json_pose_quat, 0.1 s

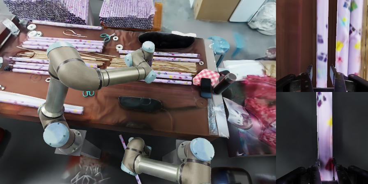R -80 -25 48, -1 0 -100, 51 -86 0, 23. L 524 -60 831, 0 0 -100, 100 1 0, 39. Camera -137 -43 1781, 48 2 -88, 9 -100 2
{"right": {"position": [-0.080, -0.025, 0.048], "rotation": [0.001, 0.964, 0.264, -0.004], "gripper": 0.023}, "left": {"position": [0.524, -0.060, 0.831], "rotation": [0.003, -0.702, -0.712, 0.000], "gripper": 0.039}}

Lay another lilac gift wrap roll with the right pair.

{"right": {"position": [-0.082, -0.021, 0.099], "rotation": [0.026, 0.959, 0.283, -0.003], "gripper": 0.010}, "left": {"position": [0.503, -0.026, 0.885], "rotation": [0.025, -0.672, -0.739, 0.029]}}
